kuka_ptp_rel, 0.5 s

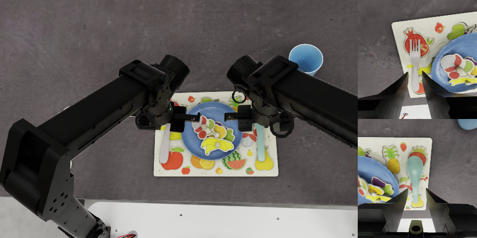R joints 41 109 78 -60 1 40, 258 -79 42, -2 -2 -100, 2 -100 2, 41. L joints -32 101 67 -57 -1 -26, 259 149 39, -2 1 -100, -9 -100 -1, 30. Camera -3 1 842, 33 14 -93, 4 -99 -13

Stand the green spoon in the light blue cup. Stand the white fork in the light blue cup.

R: PTP_REL {A1 -0.01, A2 1.47, A3 -2.24, A4 3.61, A5 -0.02, A6 -0.02}
R: GRIP(27.4)
L: PTP_REL {A1 0.08, A2 1.22, A3 -2.12, A4 3.30, A5 -0.02, A6 0.28}
L: GRIP(23.2)
